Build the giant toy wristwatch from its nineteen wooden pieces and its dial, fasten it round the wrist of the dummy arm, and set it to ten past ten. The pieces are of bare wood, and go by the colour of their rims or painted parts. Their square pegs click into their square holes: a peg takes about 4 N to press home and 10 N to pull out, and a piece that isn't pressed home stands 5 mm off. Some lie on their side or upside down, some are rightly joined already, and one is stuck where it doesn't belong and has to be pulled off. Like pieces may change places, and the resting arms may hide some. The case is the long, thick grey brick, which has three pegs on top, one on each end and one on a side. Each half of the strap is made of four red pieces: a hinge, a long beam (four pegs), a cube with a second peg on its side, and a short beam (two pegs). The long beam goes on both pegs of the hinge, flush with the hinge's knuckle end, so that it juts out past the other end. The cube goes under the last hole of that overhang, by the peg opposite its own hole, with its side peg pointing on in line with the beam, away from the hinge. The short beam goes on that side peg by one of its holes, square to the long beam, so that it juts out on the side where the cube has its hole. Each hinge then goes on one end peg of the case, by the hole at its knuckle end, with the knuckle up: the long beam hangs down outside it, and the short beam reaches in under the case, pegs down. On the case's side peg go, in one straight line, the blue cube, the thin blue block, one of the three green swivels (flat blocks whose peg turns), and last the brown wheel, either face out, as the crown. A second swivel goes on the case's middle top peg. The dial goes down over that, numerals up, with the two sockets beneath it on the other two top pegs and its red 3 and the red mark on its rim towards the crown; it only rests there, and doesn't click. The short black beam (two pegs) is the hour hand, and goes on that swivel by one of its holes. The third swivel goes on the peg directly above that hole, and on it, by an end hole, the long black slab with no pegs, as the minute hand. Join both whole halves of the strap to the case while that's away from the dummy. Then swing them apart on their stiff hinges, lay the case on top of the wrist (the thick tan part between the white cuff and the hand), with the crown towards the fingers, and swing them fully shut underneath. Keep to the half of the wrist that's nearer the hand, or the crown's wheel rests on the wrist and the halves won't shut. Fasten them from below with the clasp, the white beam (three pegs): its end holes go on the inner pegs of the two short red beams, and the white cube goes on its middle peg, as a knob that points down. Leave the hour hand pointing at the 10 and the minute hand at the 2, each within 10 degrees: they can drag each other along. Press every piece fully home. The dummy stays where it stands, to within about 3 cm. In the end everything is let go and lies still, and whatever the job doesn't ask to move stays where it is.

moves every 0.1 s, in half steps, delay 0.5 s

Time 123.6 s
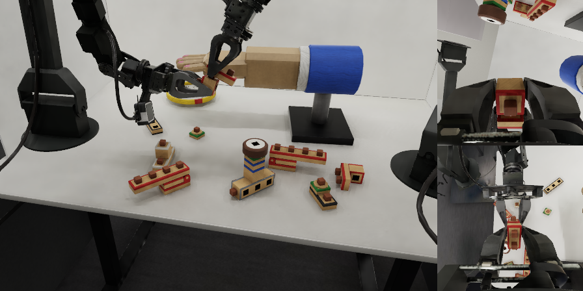C531 R500559421449585487516524596031 L498569419595524479485475404031

R509502496 L502494500500500498490
R509502496 L502496500
R510500498 L502496500
R510496500 L500496502
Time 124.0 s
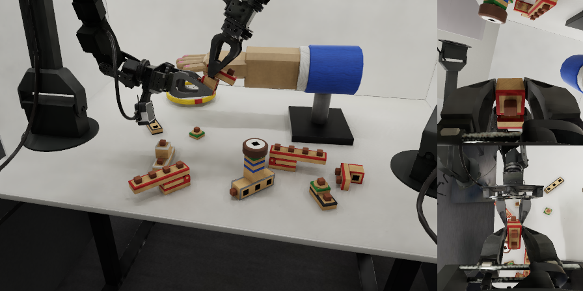C531 R500559421449585487516525596031 L498568419595523479485475404031

R510498498
R508498498
R508502498
R508502500
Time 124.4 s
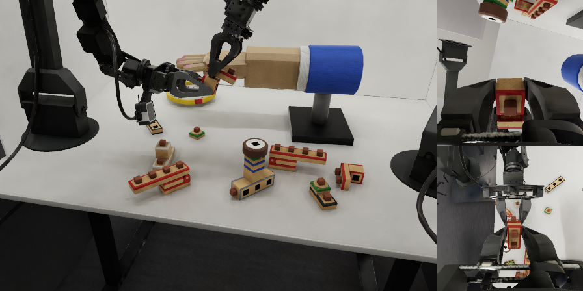C531 R500559421450585486516525595031 L499568419595523478484475404031

R508502498
R508502498
R506502499
R506500499
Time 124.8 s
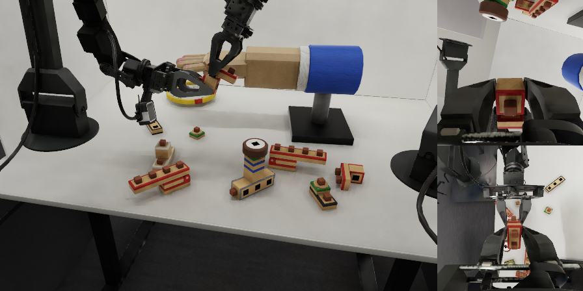C531 R500558420450586486516525595031 L499568419595522478484475404031

R506502499
R506502499
R504502499
hold
R504500501
hold
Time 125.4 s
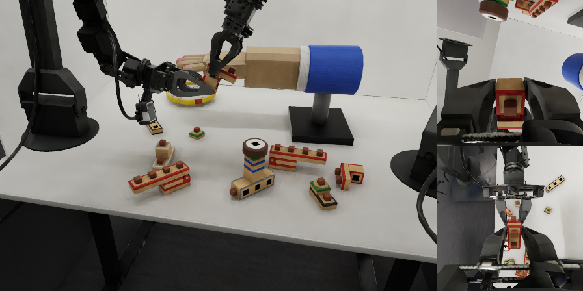C531 R500558420451586486516525596031 L499568418595522478484475404031

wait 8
R504494501
R509488504
R511480506
R511478504
R498480498
R491486494
R489490494
R489490496
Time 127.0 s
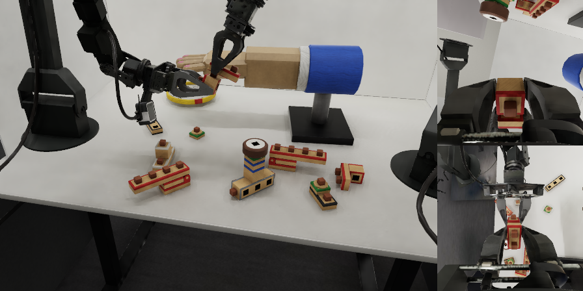C531 R503558421452587486516525596031 L498568419595522479484475404031

R487492497
R489494494 L501502496
R491496496
R493496495
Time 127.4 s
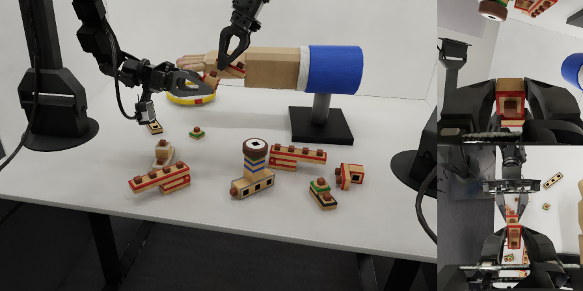C531 R505556421453587486516525596031 L498568419595522479484475404031

R495498497
R495500497
hold
hold
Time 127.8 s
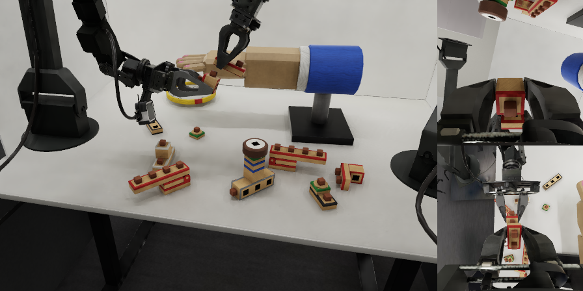C531 R504555422452586486517525595031 L498568419595522479484475404031

hold
hold
hold
R496502501501500496490
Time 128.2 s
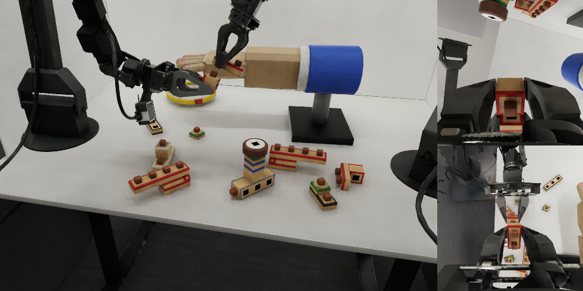C531 R503555421451586486516525596031 L498568419595522479484475404031

R491502498502498491490
R489504496502496489490
R491506498500494490490
R496516499498496492490
R496522501
R498522500
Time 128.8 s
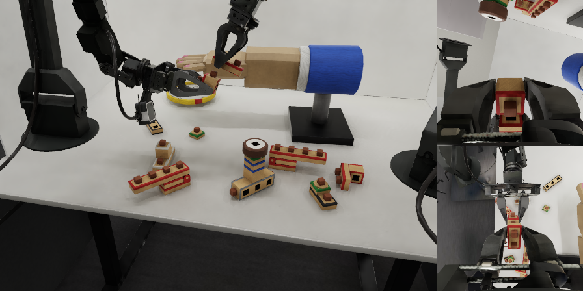C531 R502554421453587487517523596031 L498568419595522479484475404031

R500518500
R502516500
R504516499
R504516499
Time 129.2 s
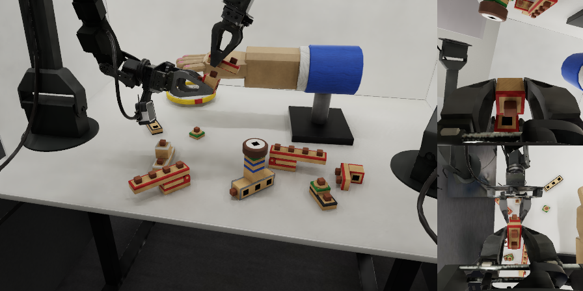C531 R501554421456589487515522596031 L498568419595522479484475404031

R504516499
R502512500
R502510500
R502504498
hold
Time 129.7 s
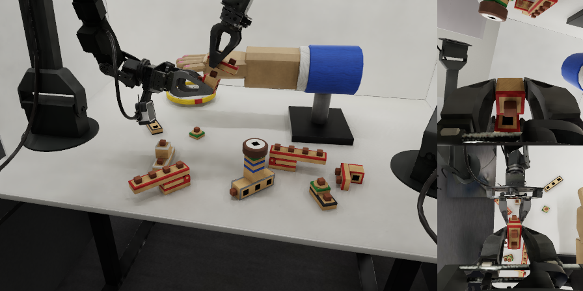C531 R501555421456589487515522596031 L498568419595522479484475404031

hold
R502504498
hold
hold
